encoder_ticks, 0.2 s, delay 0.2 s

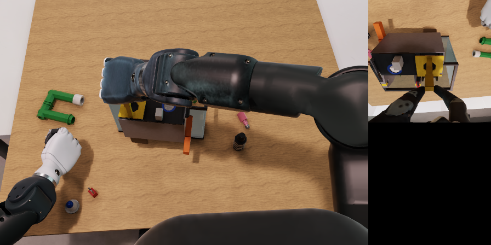R joints -120 -18 103 15 9 -3 20, 466 130 299, 38 -7 -92, 17 99 0, 10, tips 11 100 172, 12 132 180, -3 97 122, -22 100 124, -41 101 123. L joints -34 63 -55 -16 84 6 -30, 474 334 76, 59 50 -64, 64 -77 0, 21, tips -10 97 174, -10 139 185, 4 98 123, 23 100 124, 41 103 123. Camera 109 34 886, 45 -2 -89, -5 -100 0
686,1844,3217,2216,2149,2016,2271,10,11,100,172,12,132,180,-3,97,122,-22,100,124,-41,101,123,1663,2759,1421,1865,3008,2121,1711,21,-10,97,174,-10,139,185,4,98,123,23,100,124,41,103,123

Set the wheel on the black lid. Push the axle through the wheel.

694,1847,3220,2220,2144,2015,2266,0,11,99,172,12,132,180,-3,97,122,-22,100,124,-41,101,123,1663,2759,1421,1865,3008,2121,1711,18,-10,97,175,-10,139,186,4,98,123,23,100,124,41,103,123
